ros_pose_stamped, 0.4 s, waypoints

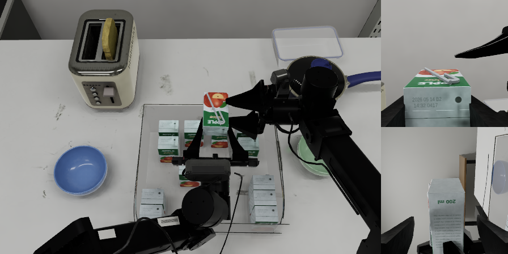R 379 -67 261, 1 100 0, -2 0 -100, 70. L 349 -38 257, 97 -2 24, -2 -100 -1, 50. Camera -24 6 898, 50 1 -87, 0 -100 -1
right_pose: {position: {x: 0.3791, y: -0.0675, z: 0.2611}, orientation: {x: -0.706, y: 0.010, z: 0.004, w: 0.708}}
right_gripper: {position: 0.0696}
left_pose: {position: {x: 0.3490, y: -0.0377, z: 0.2570}, orientation: {x: 0.615, y: -0.012, z: 0.788, w: 0.004}}
left_gripper: {position: 0.0498}

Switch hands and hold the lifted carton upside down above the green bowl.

right_pose: {position: {x: 0.3823, y: -0.0403, z: 0.2619}, orientation: {x: -0.707, y: 0.018, z: -0.001, w: 0.707}}
right_gripper: {position: 0.0251}
left_gripper: {position: 0.0387}
